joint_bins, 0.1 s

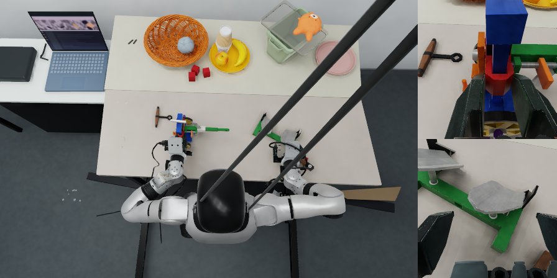R joints -43 -101 97 -30 77 -35 -37, 263 -275 60, 85 -11 -51, -4 -99 15, 81. L joints -6 58 -22 -47 -66 21 53, 286 145 83, 94 -5 -35, -4 -100 5, 22. Camera -37 39 1046, 31 0 -95, 1 -100 1

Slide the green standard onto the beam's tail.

132 145 126 129 126 115 96 254 128 128 128 128 128 128 128 0
